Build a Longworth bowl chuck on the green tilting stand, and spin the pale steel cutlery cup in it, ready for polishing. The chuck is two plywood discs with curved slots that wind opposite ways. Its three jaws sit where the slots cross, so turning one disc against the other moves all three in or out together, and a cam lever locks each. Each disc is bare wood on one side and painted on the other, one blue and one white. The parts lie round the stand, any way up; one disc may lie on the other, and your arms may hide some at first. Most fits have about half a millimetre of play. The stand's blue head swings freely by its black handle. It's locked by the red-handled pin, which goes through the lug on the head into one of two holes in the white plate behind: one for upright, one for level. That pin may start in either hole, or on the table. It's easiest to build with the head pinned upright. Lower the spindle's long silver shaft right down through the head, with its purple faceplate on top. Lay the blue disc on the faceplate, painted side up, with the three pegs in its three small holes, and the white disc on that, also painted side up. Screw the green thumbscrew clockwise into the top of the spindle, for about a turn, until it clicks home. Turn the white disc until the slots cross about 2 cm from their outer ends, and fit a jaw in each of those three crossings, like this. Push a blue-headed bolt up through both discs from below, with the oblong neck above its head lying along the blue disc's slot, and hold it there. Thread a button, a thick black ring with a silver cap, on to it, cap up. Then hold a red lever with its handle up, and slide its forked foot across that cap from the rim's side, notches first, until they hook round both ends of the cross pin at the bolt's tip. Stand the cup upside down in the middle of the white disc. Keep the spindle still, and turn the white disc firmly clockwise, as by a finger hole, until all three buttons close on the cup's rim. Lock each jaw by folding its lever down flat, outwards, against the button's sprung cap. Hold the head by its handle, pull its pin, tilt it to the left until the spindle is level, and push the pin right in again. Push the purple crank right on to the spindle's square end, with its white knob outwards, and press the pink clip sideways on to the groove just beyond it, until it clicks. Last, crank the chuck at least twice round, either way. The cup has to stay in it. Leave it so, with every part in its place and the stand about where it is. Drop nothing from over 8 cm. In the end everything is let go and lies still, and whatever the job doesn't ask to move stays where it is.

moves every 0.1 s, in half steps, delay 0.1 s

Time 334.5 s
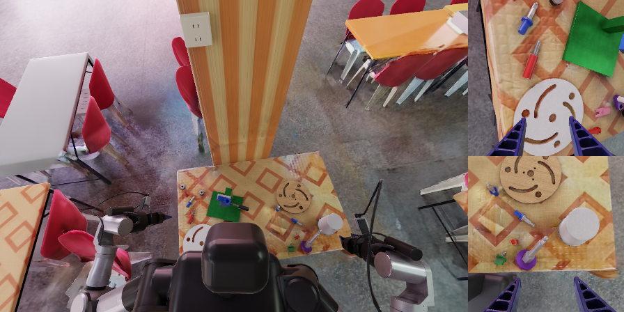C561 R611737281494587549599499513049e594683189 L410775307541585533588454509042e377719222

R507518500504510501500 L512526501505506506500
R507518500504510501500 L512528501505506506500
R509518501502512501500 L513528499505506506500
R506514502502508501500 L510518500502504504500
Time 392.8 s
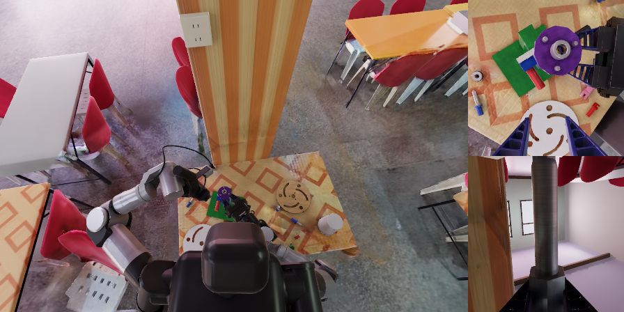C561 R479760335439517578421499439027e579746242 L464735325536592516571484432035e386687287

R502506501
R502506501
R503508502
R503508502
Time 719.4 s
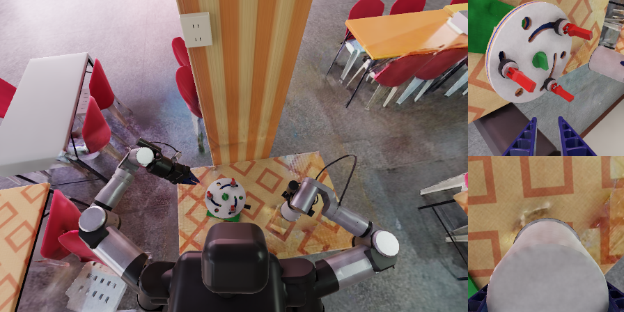C561 R567755318515597520578500437088e608687268 L451733338568574495573434518022e383681283

R474484509500490500490e491480520
R475484507500490500490e492474519
R478484507501490498490
R475484507503490499490
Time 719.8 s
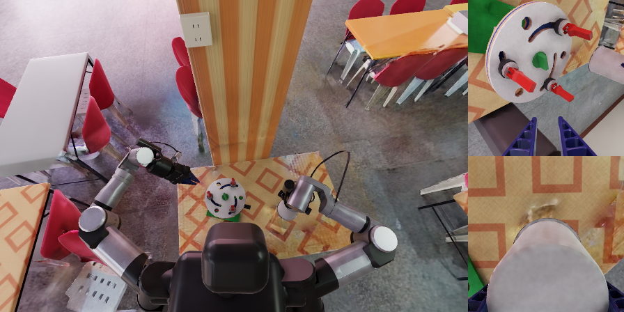C561 R562751319514597521582500443088e607685271 L451733338568574495573434518022e383681283

R474486506502490501490
R485490504500492500490e493480510
R483490503500492500490e493474510
R481486506501492498490
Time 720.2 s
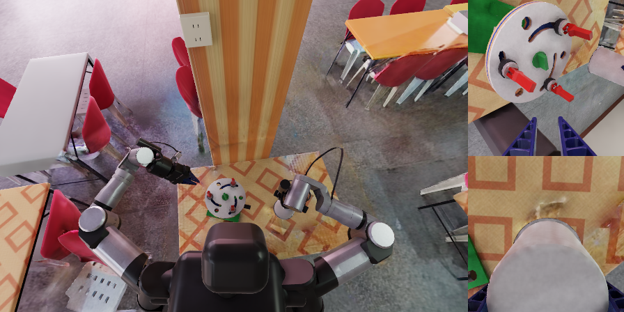C561 R557749320513597522586500449088e604684275 L451733338568574495573434518022e383681283

R475484507500490500490
R477484506500490500490
R475484507502490501490e490480515
R474484506502490501490e488474514
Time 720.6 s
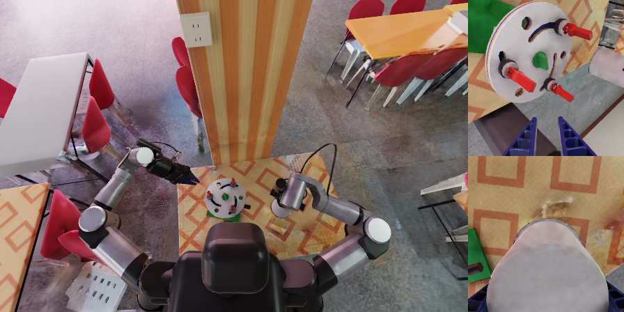C561 R552747320510597523589501455088e602682278 L451733338568574495573434518022e383681283

R478482507501490498490
R485490504501494498490
R457474509500482500490
R427454515500470500490e454476549
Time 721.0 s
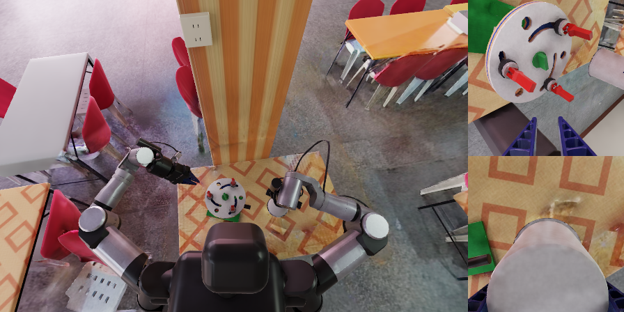C561 R547743321510597523593500462088e598679283 L451733338568574495573434518022e383681283

R410444521503466502490e445464552
R416444520503466499490
R414446518501466498490
R413446520502466501490
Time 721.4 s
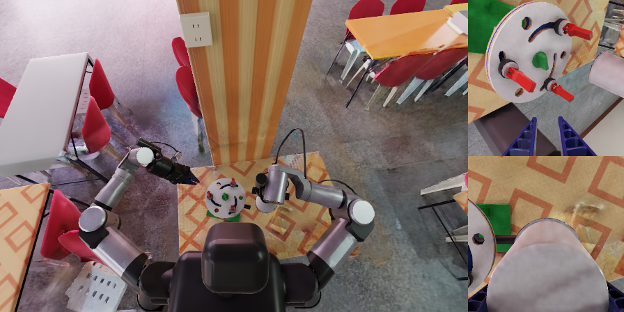C561 R528732325503597525599500487088e587674292 L451733338568574495573434518022e383681283

R439462514502476501490e458458519
R465478508502488501490e479456502
R480486508501492498490
R475486507500490500490
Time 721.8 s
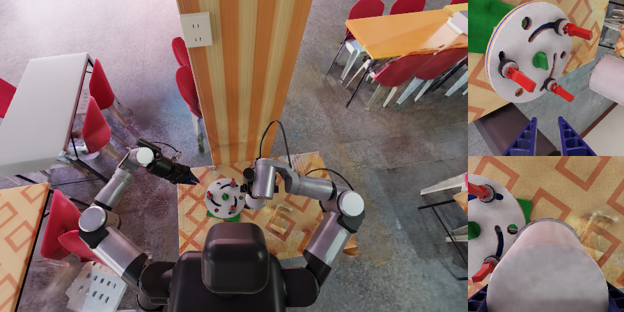C561 R519726326499597526600501500088e579668297 L451733338568574495573434518022e383681283

R472486505500490500490
R475484505500490500490e482466497
R475484505500490500490e485460494
R487488508
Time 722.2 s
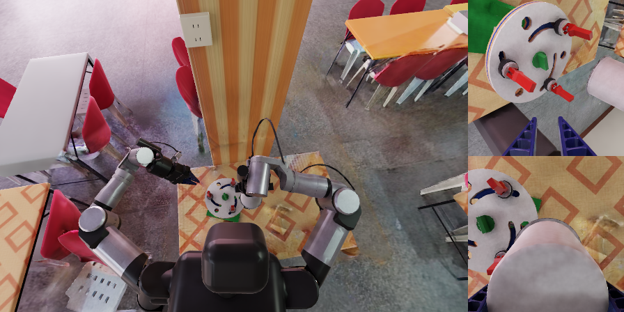C561 R513724327497597525600501508088e575665298 L451733338568574495573434518022e383681283

R482492505502494501490
R477490506502490501490
R471488507500488500490e480478501
R471488507500488500490e478474500
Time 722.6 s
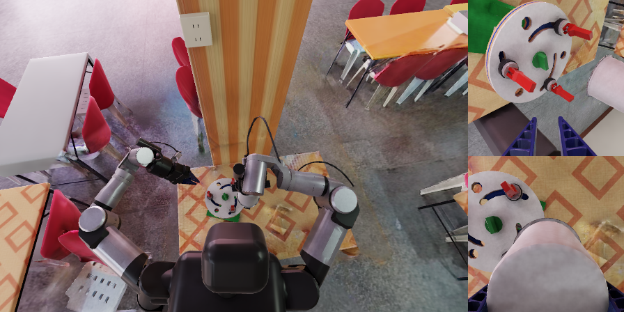C561 R509722328495597525599501514088e572662298 L451733338568574495573434518022e383681283

R474488509502490501490
R474488506502490501490
R472488505500490500490
R471488504500490500490
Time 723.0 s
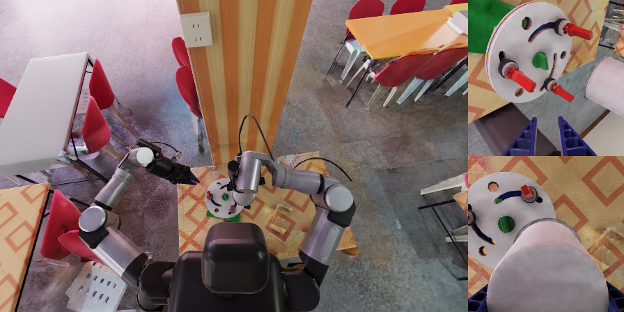C561 R503720329494597525598501522088e568660299 L451733338568574495573434518022e383681283

R471490507502490501490
R471490507502488501490
R471490507502488501490
R470490508502488501490
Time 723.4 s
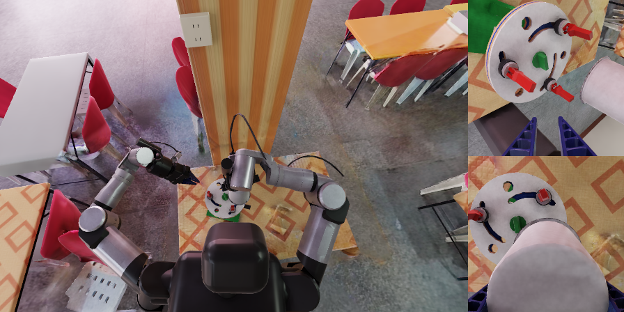C561 R497719330491597524595501531088e563659300 L451733338568574495573434518022e383681283

R470490508502490501490e474488502
R479492505502494501490e484488499
R483496503500494500490
R479498505500490500490
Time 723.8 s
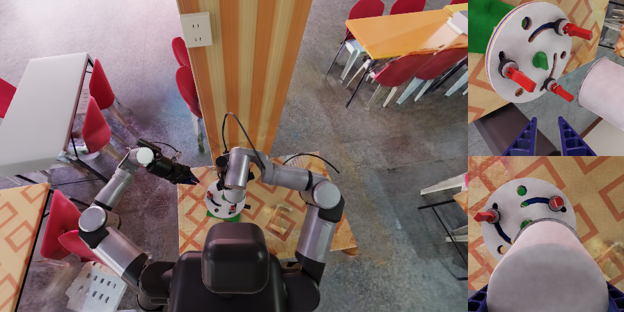C561 R493718331490597524594501535088e559658301 L451733338568574495573434518022e383681283

R477498506500490500490
R478496504500492500490
R479496505502494501490
R484498506502494501490
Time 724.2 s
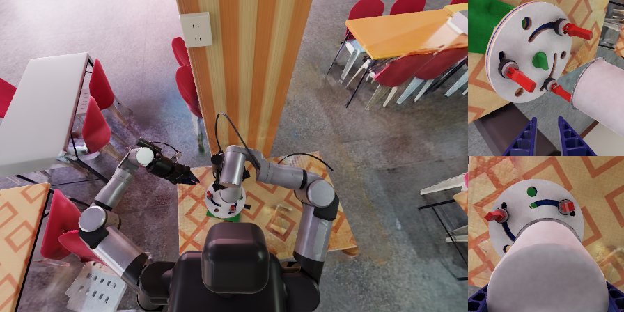C561 R489718331488597523591501541088e556658302 L451733338568574495573434518022e383681283

R487498505
R488500504502496501490
R489502505503494499490
R491506503
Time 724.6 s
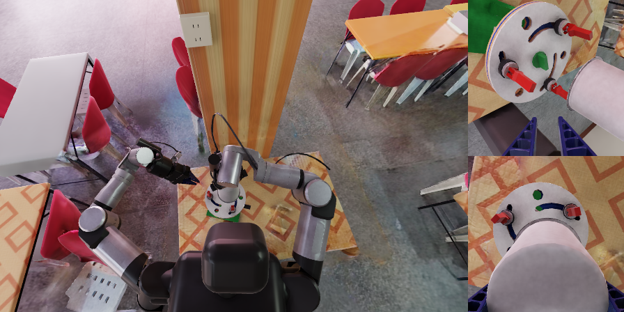C561 R486718332488596523590501544088e554659302 L451733338568574495573434518022e383681283

R491506503500498500490
R491504503
R492504504500496500490
R493504503
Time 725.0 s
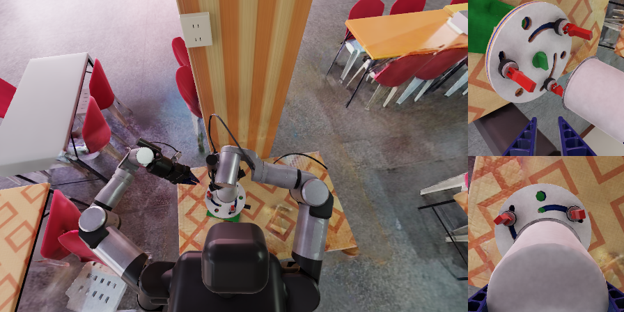C561 R485720332487597522589501546088e552659302 L451733338568574495573434518022e383681283

R495502504
R493502503502498501490
R492504504
R493504503500496500490
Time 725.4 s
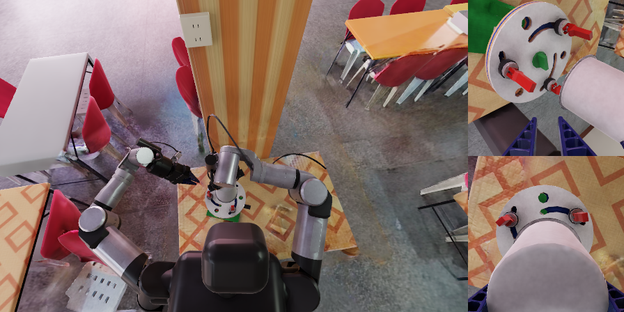C561 R484720332487596523588501547088e551660303 L451733338568574495573434518022e383681283

R493504503
R493504503
R493504503500498500490
R495504504502496501490
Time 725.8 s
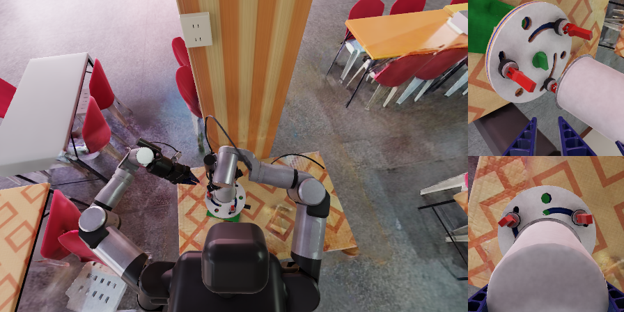C561 R482721332487597522587501549088e550660303 L451733338568574495573434518022e383681283

R495502504
hold
hold
hold
